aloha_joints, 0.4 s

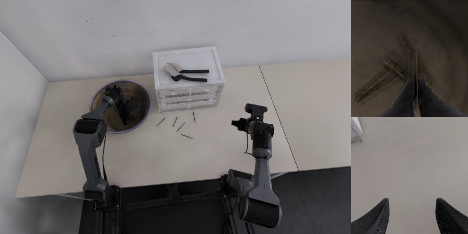R joints -12 55 -41 0 49 0, 221 -376 196, 48 -19 -86, -33 -94 2, 50. L joints -14 125 -90 -4 64 74, 396 210 35, -8 -4 -100, -99 -13 9, 3. Camera -115 -32 988, 46 -2 -89, -9 -100 -2
[-0.242, 2.177, -1.565, -0.073, 1.114, 1.292, 0.03, -0.204, 0.957, -0.710, -0.002, 0.863, -0.003, 0.50]

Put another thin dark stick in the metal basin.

[-0.237, 2.166, -1.585, -0.071, 1.126, 1.299, 0.00, -0.204, 0.957, -0.710, -0.002, 0.863, -0.003, 0.51]
